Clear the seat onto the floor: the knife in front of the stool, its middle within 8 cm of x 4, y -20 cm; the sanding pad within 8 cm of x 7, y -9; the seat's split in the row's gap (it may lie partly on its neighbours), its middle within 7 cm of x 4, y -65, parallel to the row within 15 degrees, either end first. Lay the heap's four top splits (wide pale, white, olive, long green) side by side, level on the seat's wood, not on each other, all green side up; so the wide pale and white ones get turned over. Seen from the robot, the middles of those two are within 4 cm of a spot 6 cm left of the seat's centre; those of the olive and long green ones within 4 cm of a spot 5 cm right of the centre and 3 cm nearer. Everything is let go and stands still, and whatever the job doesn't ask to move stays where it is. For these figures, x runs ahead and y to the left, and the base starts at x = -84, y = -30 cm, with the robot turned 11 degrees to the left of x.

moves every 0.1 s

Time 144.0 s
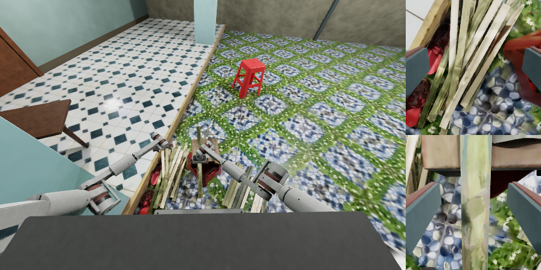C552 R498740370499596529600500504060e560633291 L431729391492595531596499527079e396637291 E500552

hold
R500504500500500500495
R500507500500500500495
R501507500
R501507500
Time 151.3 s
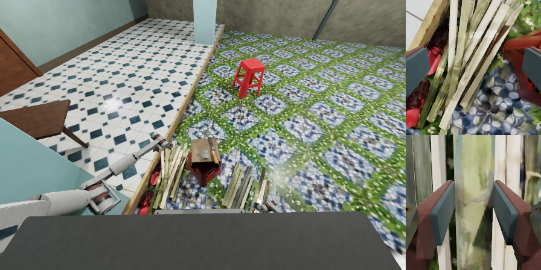C552 R608808309513596523587499451033e609653250 L431729392492595531596499527079e396637291 E500552

hold
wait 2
R501506503
R501511505
R500513506
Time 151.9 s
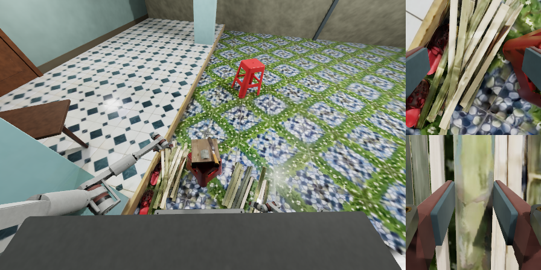C552 R608811311513596523588499452033e604653255 L431729392492595531596499527079e396638291 E500552

R500513505
R500512505
R500509503
R501509504
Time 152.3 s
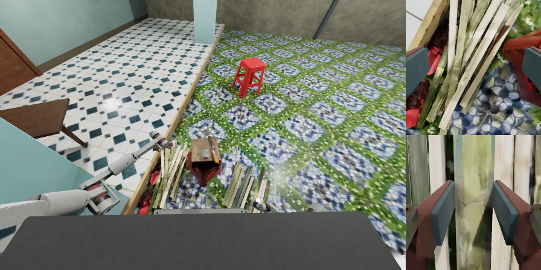C552 R608813313513596523588499452033e599654261 L431727391492595531596499528079e396639290 E500552

R500512505e505514500 L499498499
R501515506e506517499
R501515506
R501515505 L501497500
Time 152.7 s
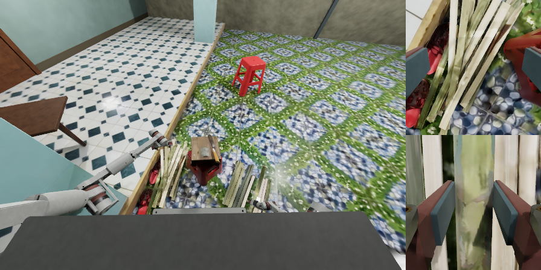C553 R603813309514596522586499449033e593653255 L427722389493595531597499525079e388638289 E500552

R500509504 L500496500
R500509504 L500495500
R501511504 L500493499
R501513505 L500495500
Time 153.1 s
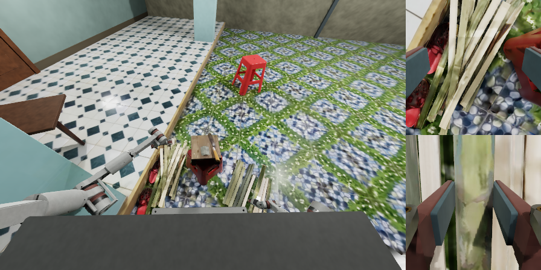C552 R612810310514596522587499451033e603651256 L435716385492595530596499527079e397636285 E500552

R500512505 L500496500
R500510505 L500496500
R500509504 L500496500
R500508503 L500495500
